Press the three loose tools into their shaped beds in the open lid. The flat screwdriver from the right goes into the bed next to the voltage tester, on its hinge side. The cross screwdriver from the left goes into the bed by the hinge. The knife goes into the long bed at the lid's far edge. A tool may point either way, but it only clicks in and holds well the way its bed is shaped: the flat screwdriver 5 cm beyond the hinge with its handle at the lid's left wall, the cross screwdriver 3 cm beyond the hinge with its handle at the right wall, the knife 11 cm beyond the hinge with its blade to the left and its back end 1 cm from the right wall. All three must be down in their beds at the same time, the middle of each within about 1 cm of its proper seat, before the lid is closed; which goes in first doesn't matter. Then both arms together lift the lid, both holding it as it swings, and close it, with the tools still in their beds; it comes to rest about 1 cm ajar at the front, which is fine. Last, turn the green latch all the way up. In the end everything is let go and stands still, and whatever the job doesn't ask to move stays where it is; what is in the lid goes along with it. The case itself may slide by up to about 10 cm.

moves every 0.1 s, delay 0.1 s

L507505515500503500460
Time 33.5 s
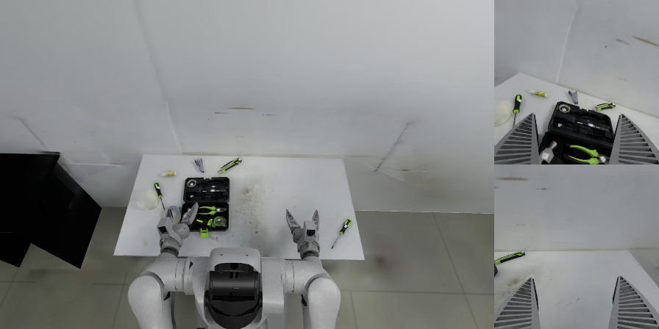C555 R563781386504539592600499496119e535735226 L431778389502537593595471510119e440739229

L514511530500506500460
L520515545501511500460e458562545
L523516553501515500476e449563558
L526515557501518501484
L526512557501519501500
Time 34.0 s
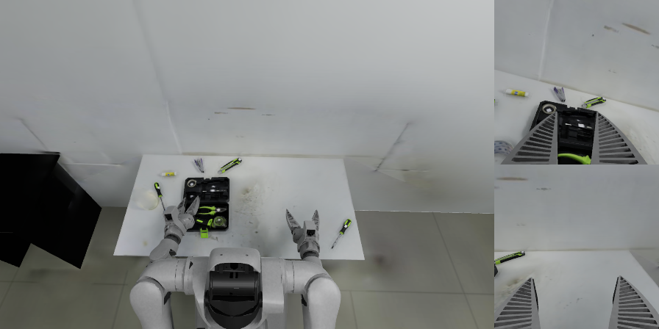C555 R563781386504539592600499496119e535735226 L441787408520538590595471491049e425759248

L524512556499519503500
L523513555497519505500
L522513554496518507500
L522513554495518509500
L520513555495518512500
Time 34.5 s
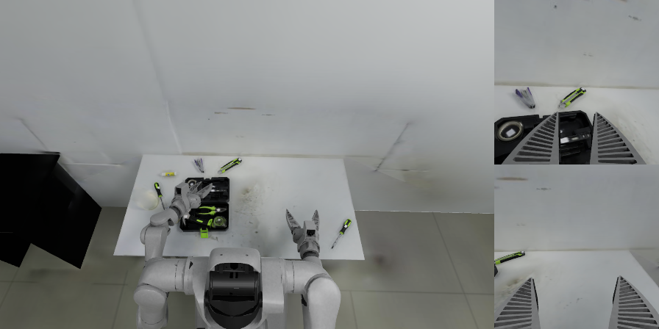C555 R563781386504539592600499496119e535735226 L455797432545547576589476462049e405769288

L516512557495517515500
L512512558497516516500
L511510560498515517500
L510508561500514517500
L510503563501513516500e504449581
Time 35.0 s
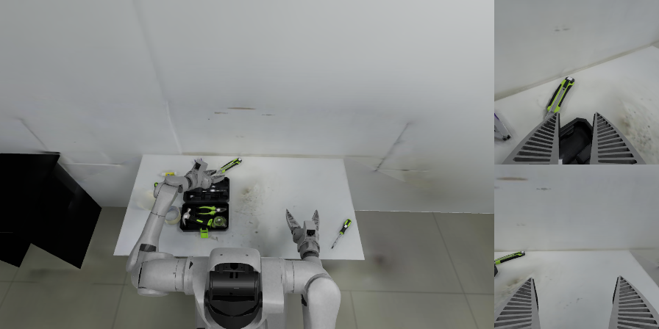C555 R563781386504539592600499496119e535735226 L467808453551565557579492439049e394757328

L510503562502511514500
L509502561503510512500
L513505552503509509500
L514507546503507507500
L512508532503505505500
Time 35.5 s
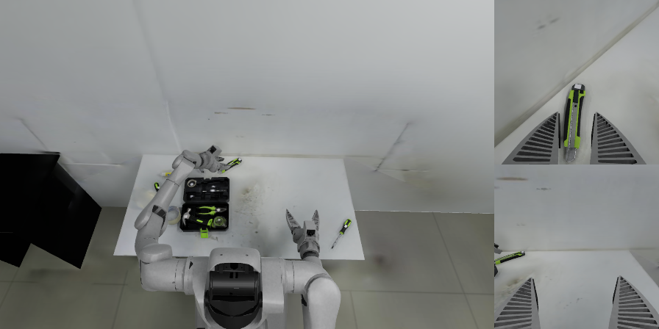C555 R563781386504539592600499496119e535735226 L473817477545575548566508425049e403739359

L510507520502503503500
L505504509
L503499504
L501498502
hold
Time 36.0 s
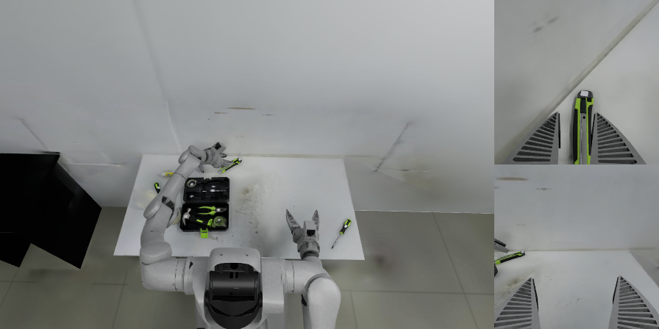C555 R563781386504539592600499496119e535735226 L476820484544576548563512423049e411734366

hold
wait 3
L501511499500501500500
L501522498
L501526497500502500500
L501525497
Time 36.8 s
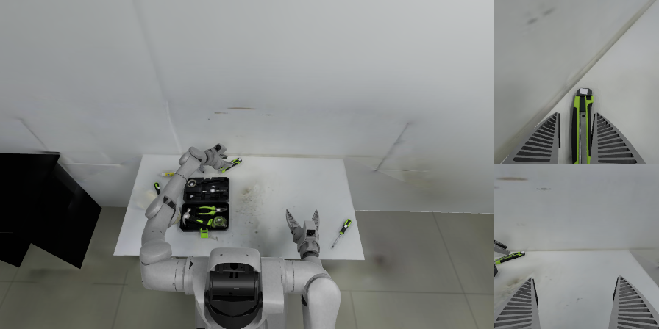C555 R563781386504539592600499496119e535735226 L476825484545576548561513422049e413734366

L501519498
L501513499
L500509499
L499505500
L499503500
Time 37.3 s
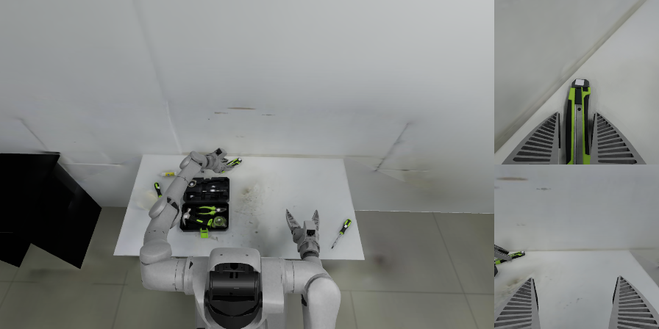C555 R563781386504539592600499496119e535735226 L477831483545576547561512421049e416735367

L499502500
hold
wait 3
L500503499
L500504500
L500503500
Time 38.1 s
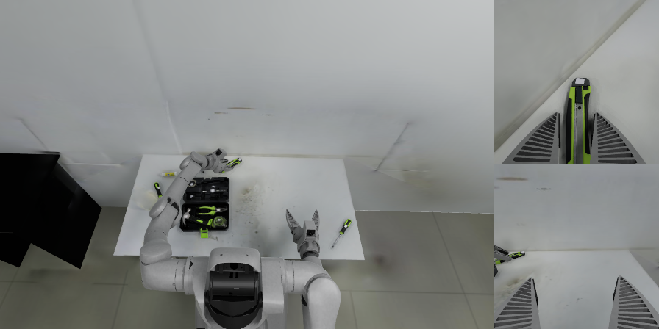C555 R563781386504539592600499496119e535735226 L476832483545576547561513422049e416735367

hold
hold
hold
L500501499500500500460
L500501499500500500460
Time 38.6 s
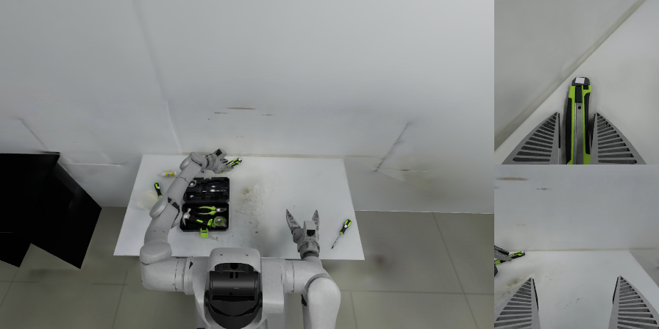C555 R563781386504539592600499496119e535735226 L476833483545576547561513422041e417735367

L500500500500500500469
L500500500500500500470
L500500500500500500470
hold
L500483500
L500466500
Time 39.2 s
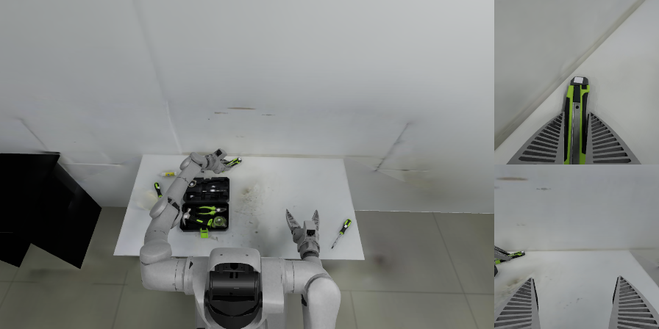C555 R563781386504539592600499496119e535735226 L477832483545576547561513421031e415735367

L493454490499506500490
L486451479499512499490
L474465469499516499490
L468483461499520499490
L466495456498521499490
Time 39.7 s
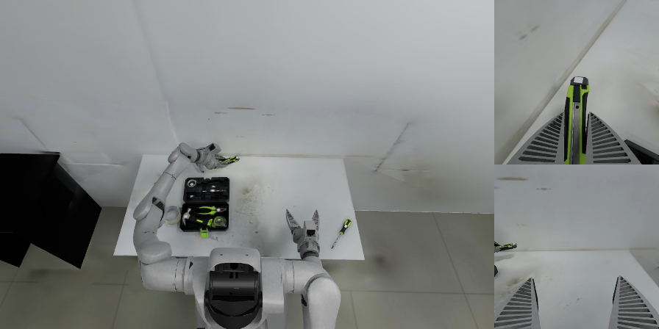C555 R563781386504539592600499496119e535735226 L470814470555576534541510409031e401730362

L465498455498521499490
L468500460499518500490
L471502465500514500490
L480506475500508499490
L487510482499504499490
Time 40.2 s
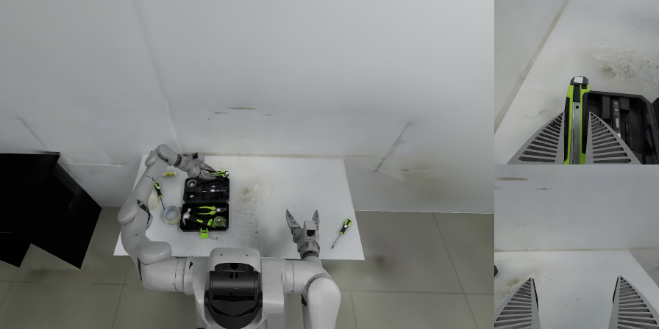C555 R563781386504539592600499496119e535735226 L456815453562577516515509402031e393726358

L495506491e496494499
L499501497e497493501
L497494505
L500494504
L501495503
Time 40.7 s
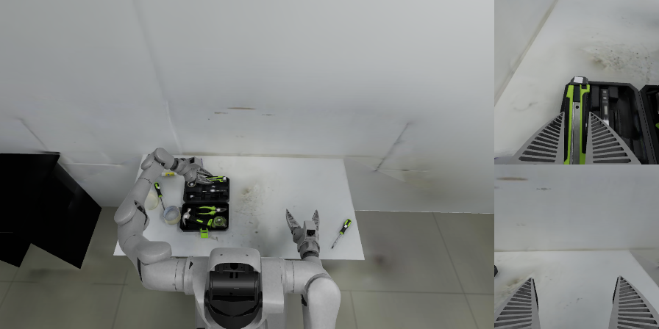C555 R563781386504539592600499496119e535735226 L454818449562577513512507401031e391725357

L501495503
L500497502
hold
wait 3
L501508498501499500490
L501516495502499501490
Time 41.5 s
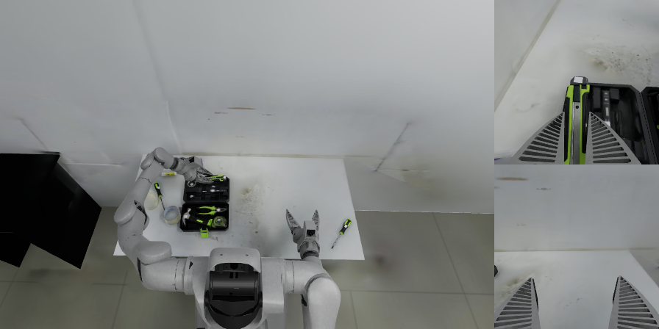C555 R563781386504539592600499496119e535735226 L454818450563576515514509401031e391726357

L502520491
L501519491
L501515494
L501513496e501497502
L501508497e500496502
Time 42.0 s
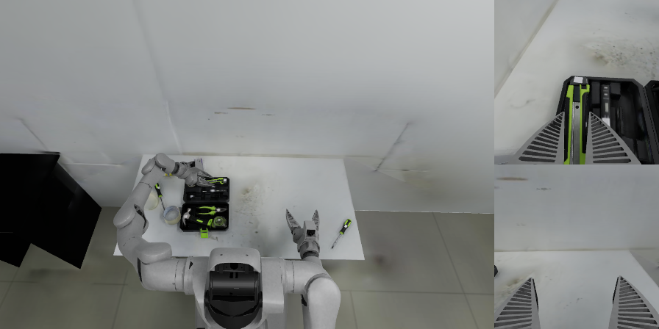C555 R563781386504539592600499496119e535735226 L455826447562577516514509401031e390728355

L498499501
L500500500500500500490
L500500500
hold
L501502498
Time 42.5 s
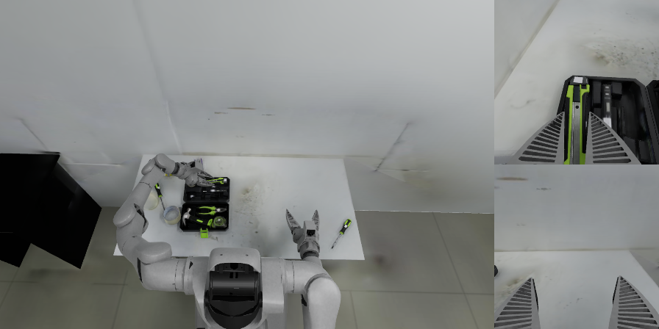C555 R563781386504539592600499496119e535735226 L454824448563576517515510402031e390727356

L502501498
L502501498
L501501498
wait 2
L500501498
L500500496500501500490
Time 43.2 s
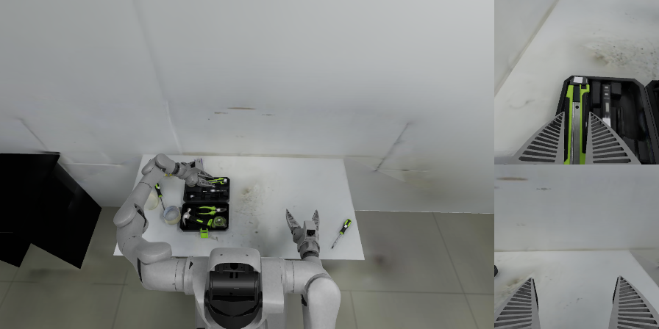C555 R563781386504539592600499496119e535735226 L455824448563576517514510401031e391727356

L499501496
L499501497
hold
Le498495501
Le498495501
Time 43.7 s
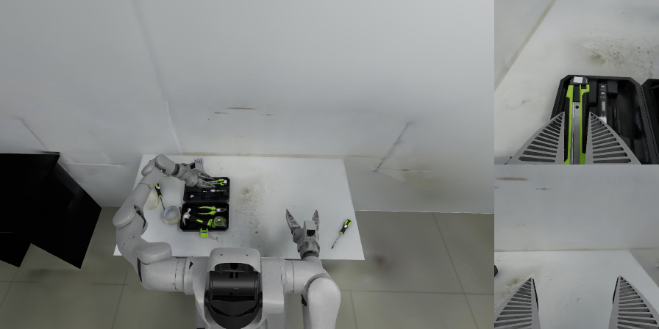C555 R563781386504539592600499496119e535735226 L455825446563576515513509401031e390727355

L498495504
L500498502
L500502499
L500502499
hold
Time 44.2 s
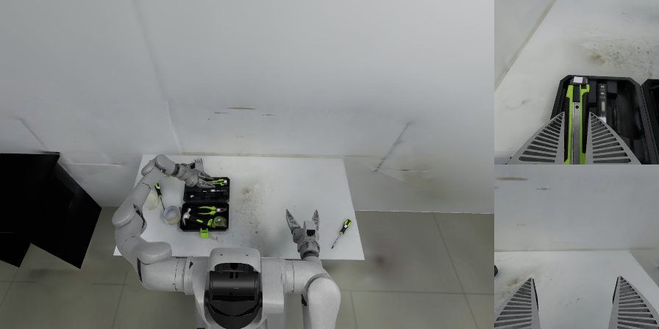C555 R563781386504539592600499496119e535735226 L455824447563576516513510401031e390727355

hold
hold
L499500500500500500514
L499500500500500500508
L500500500500500500507
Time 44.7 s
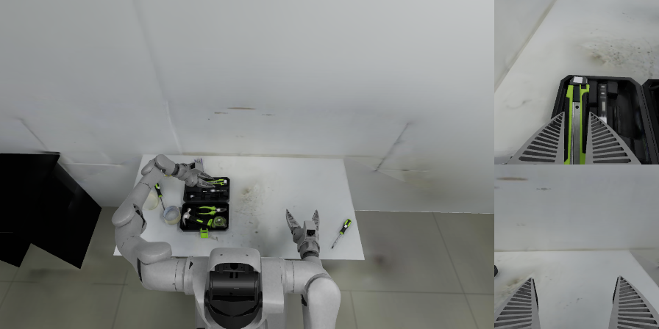C555 R563781386504539592600499496119e535735226 L454824447563576516513510401034e390726355

hold
hold
hold
L500499501
L500498501
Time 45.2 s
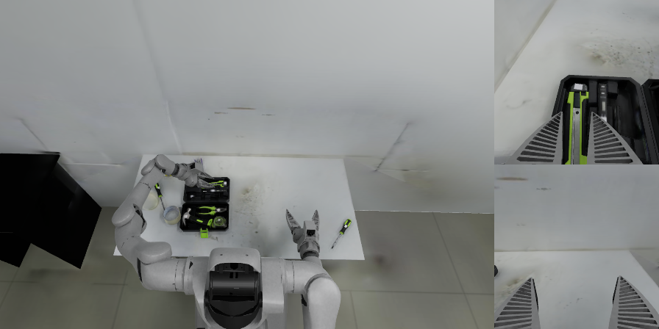C555 R563781386504539592600499496119e535735226 L454824447563576516513510401037e390726356

L501498501499499507500
L503498501498499513500
L504497502498499518500
L503497504498498520500
L505496504498498520500e516481521
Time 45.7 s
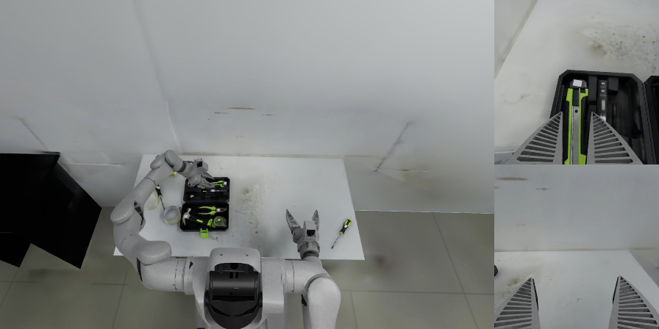C555 R563781386504539592600499496119e535735226 L455825447544589514513509401037e392722359

L507496504498498519500e523480526
L504492509500499517500
L505492507500499514500
L505495504500499509500
L505496503500500505500
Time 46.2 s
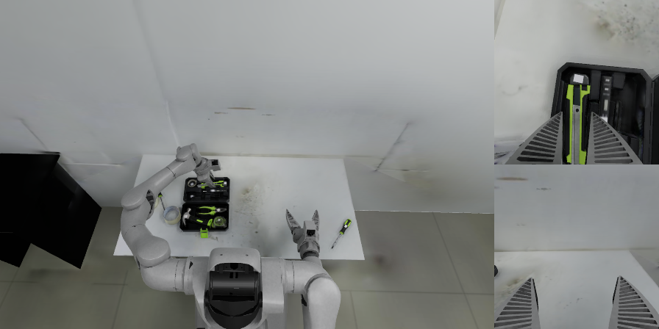C555 R563781386504539592600499496119e535735226 L456825447519597512514510401037e400716367

L501498502e507490507
L499499502e504491504
L498495505
L499498502
L499500500
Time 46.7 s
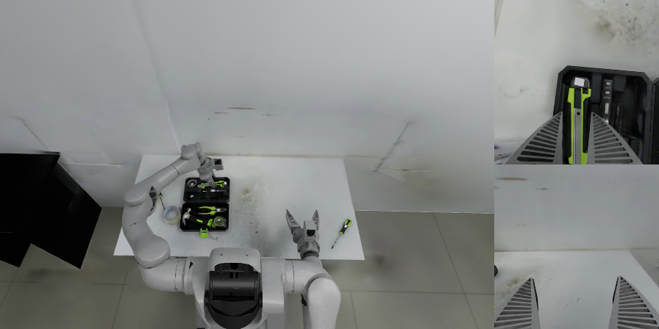C555 R563781386504539592600499496119e535735226 L457824448517598512513510401037e403713369

hold
hold
hold
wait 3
L501500500500500500463
L501500501500500500463
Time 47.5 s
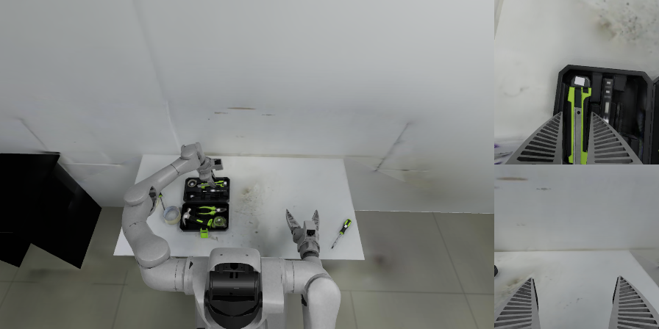C555 R563781386504539592600499496119e535735226 L456824448517598512513510401018e403713369

L501499501500500500482
hold
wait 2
L499504500
L498508499
L499508499
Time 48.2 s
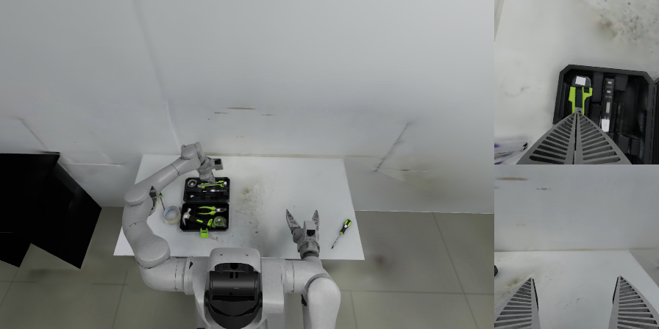C555 R563781386504539592600499496119e535735226 L456825448517598513513510401000e403713370

L500507498
L501505499e503495503
L501505499e503494503
hold
L500500501
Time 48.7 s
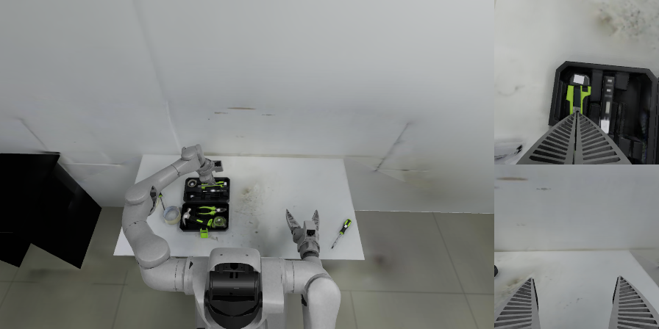C555 R563781386504539592600499496119e535735226 L456828447516598512513510401000e404713370

L500501500
L500502500
L501503500
L501503499
L502503499
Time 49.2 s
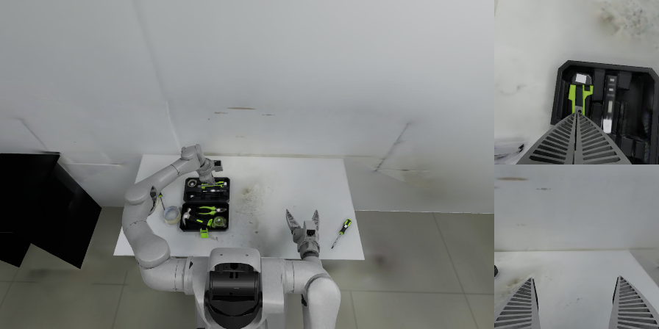C555 R563781386504539592600499496119e535735226 L456828448516598513513510401000e404712370

L502504499e503496502
L501504498e503495502
L500500500
L500500500
hold
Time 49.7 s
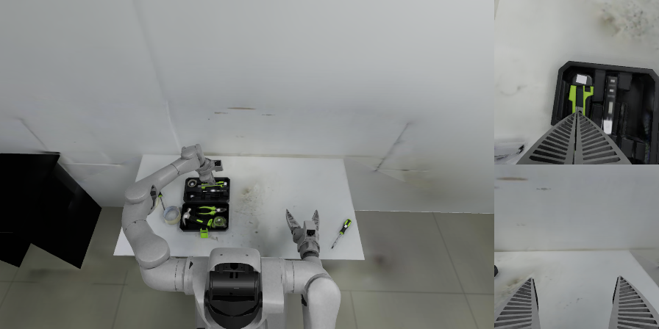C555 R563781386504539592600499496119e535735226 L456828448517598512513510401000e404711371

hold
L499493500
L499486500
L499489501
L499495501
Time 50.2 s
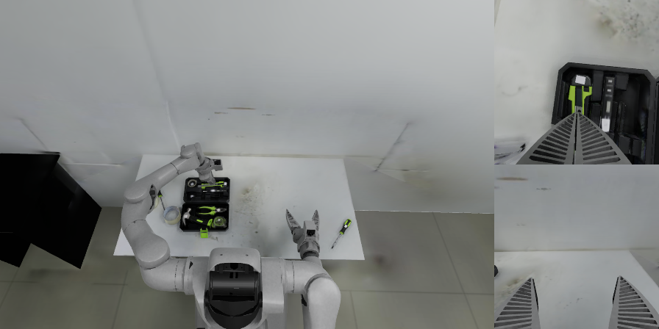C555 R563781386504539592600499496119e535735226 L456825448517598512513510401000e404710370

hold
hold
hold
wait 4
R512506501500494497460 L497486500500502501540
R524512502500489493460 L494473499500504502540
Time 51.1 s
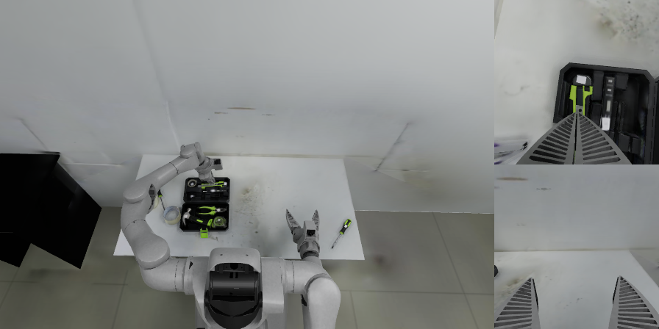C555 R564782386503539592600498497110e537736226 L456824448517598512513510401005e403709370

R531515504502485485460 L476471499499511504535
R534517506503482478465 L460476498499516505512
R534518505504481472474 L451485499500519506505
R532516505504482470494 L449493497500520507500e489480494
R529515505500483468500 L450498495499522507500e492481495
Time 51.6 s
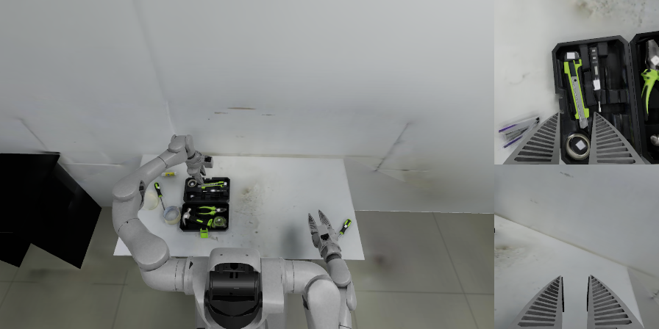C555 R581790387492538592590464523038e555743229 L440815445510599507488508401045e397701368

R528515505495484466500 L454493500501523506500
R525513504492484465500 L454495499502524507500
R525514503490484465500 L454498495501523507500
R525515502488483466500 L453499495501523507500
R525515502487482466500 L453499495502523507500e490488492
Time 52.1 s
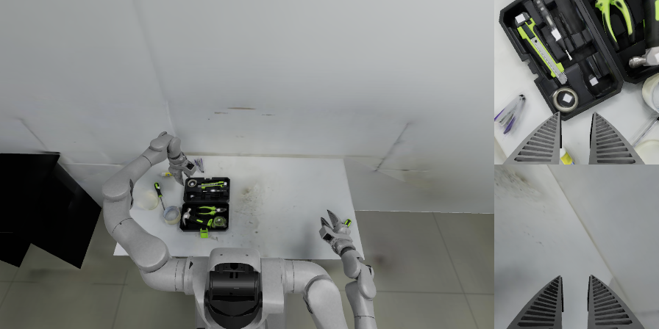C555 R596798389495556583539425553039e579740236 L414814444498600506445504417045e392695364

R525515501485481467500 L454499495503523506500e488487489
R525515501483481467500 L454494498505523506500
R525514502482480468500 L452497496504522505500
R525514503481479469500 L452501492503521504500
R525515502479477471500 L457508493503516503500
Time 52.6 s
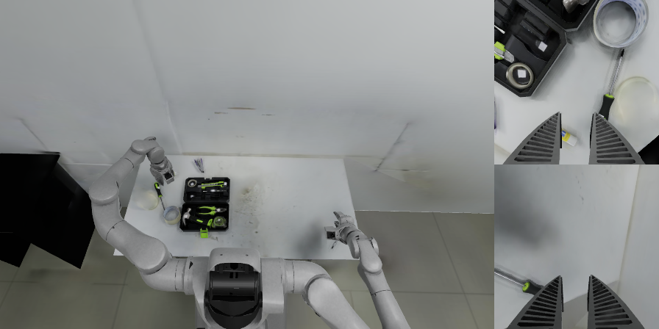C555 R609805389507576565483437575039e601732248 L392814443492599515418502442045e386691359

R525515502478477472500 L464515492502512502500
R527517503477477473500 L477517493501508501500
R528518503476476474500 L486517493500505501500
R526519504478478477500 L495511495
R523521504480481481500 L498506495
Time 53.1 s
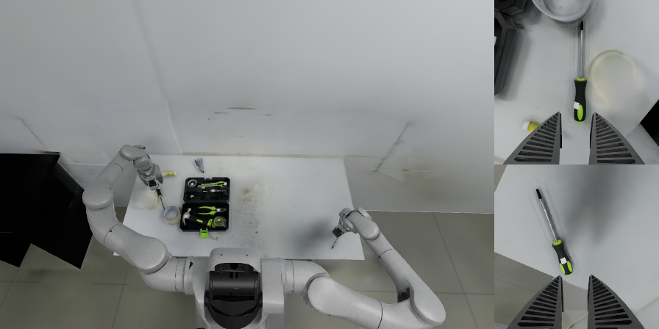C555 R623813389525589538434487574039e618721274 L379819442491597520410500457045e383692356

R516519503486487486500 L500503497
R511516501490491490500 L501503497
R505509500495495495500 L501503497
R502503500498498498500 L500503497
R501502498 L501502498
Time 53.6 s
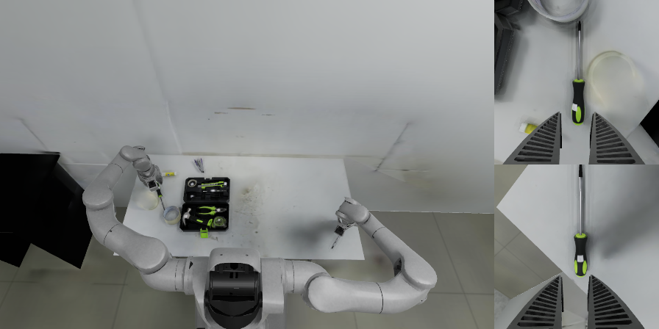C555 R629820390536590526423513562039e620717291 L379820441491598520410500457045e383693356

R500502498
R501502498
R501502498
hold
hold
hold
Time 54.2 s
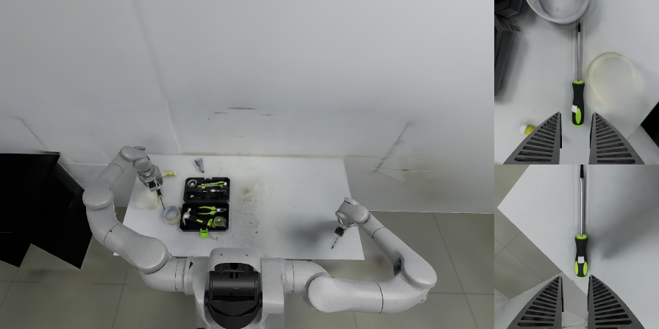C555 R629820390536590526423513562039e620717291 L379820441491598520410500457045e383693356

hold
R498511500
R497523499
R496526500
R496515511
R497503519505499500500
R498498521505499500500
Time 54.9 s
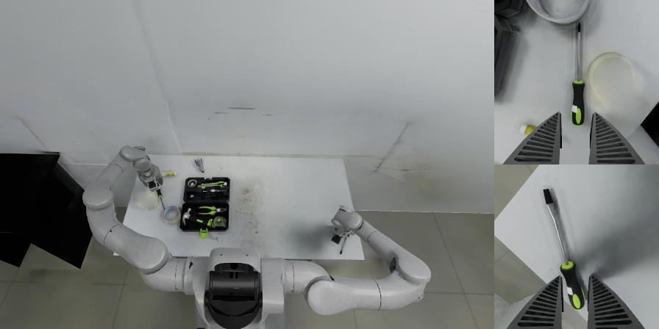C555 R628833385536590523422515561039e620720292 L379820441491598520410500457045e383693356

R499502509
R499498510
R500500500500500500500
R500500500
R500498501
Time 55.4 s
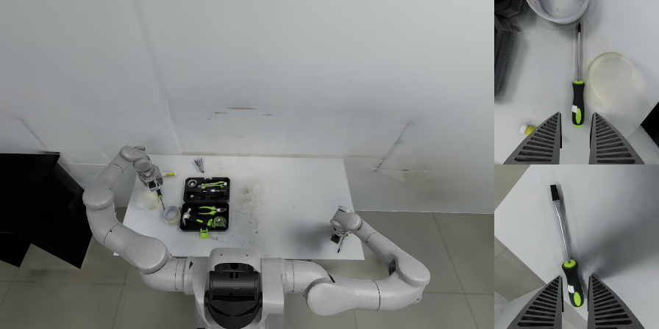C555 R628834385537590524422516560039e620722291 L379820441491598520410500457045e383693356

R500495502
R499496502
R499498501
R499498502
R500498502
R500498502501498501500
R501499502501497502500
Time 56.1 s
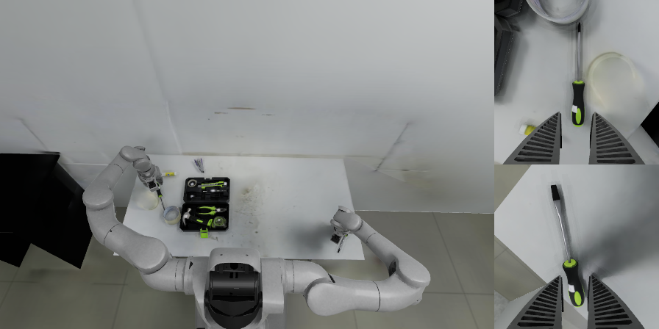C555 R628833385537590525422516560039e619723290 L379820441491598520410500457045e383693356

R502502500502496503500
R504500502503494503500e494520480
R503502499502494504500e492522479
R502501502503495505500
R503500504503496504500
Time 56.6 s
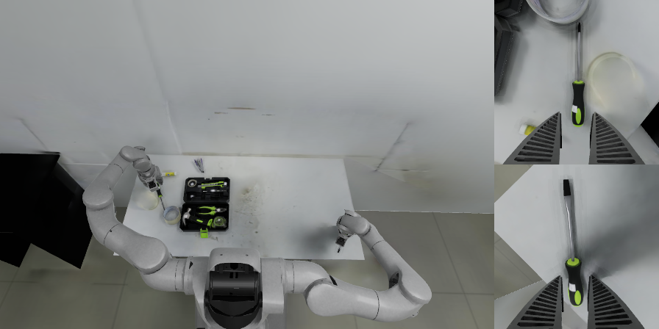C555 R629833386530590531416510553039e617729283 L379820441491598520410500457045e383693356

R503501501502496503500
R502502499e495511493
R501502498e495512495
hold
R501499502
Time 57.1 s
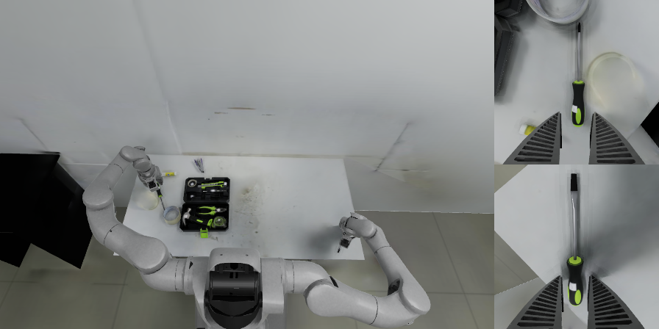C555 R630833386525591534413506550039e615733280 L379820441491598520410500457045e383693356

hold
hold
hold
hold
hold
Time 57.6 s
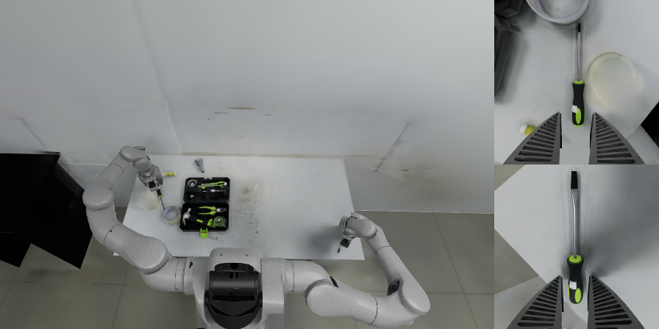C555 R630833387525591534413506550039e615733280 L379820441491598520410500457045e383693356

hold
hold
R499501500
R500503500
hold
hold
R500499502
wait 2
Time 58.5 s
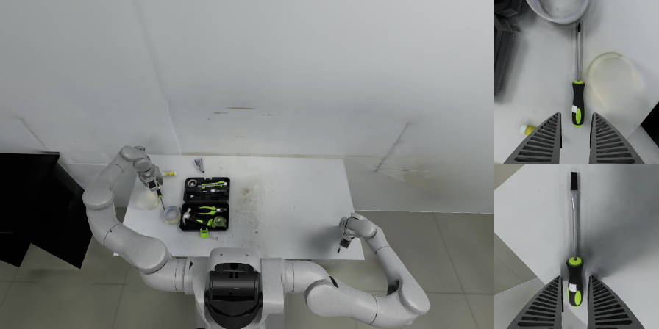C555 R630834387525591534413506549039e615733280 L379820441491598520410500457045e383693356

hold
hold
R500500500500500500461
R500500500500500500461
R500500500500500500480
R500500500500500500480
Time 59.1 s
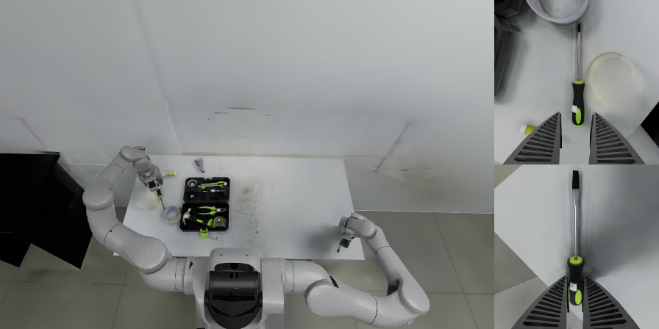C555 R630834387525591534413506549021e615733280 L379820441491598520410500457045e383693356

R500500500500500500480
R500483500
R499465500
R484459500499496500490
R470461499498492500490
R454473505499489500490
R444486509499487500490
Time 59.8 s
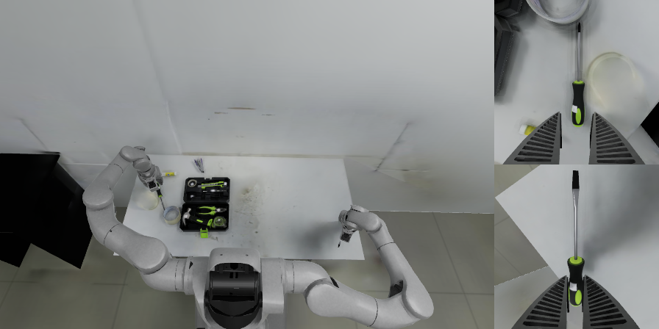C555 R623817389524590536410506544021e616731281 L379820441491598520410500457045e383693356

R438495511499485500490
R438495514500484499490
R443497513500485499490
R449497513500486500490
R456497511500487500490e502491524
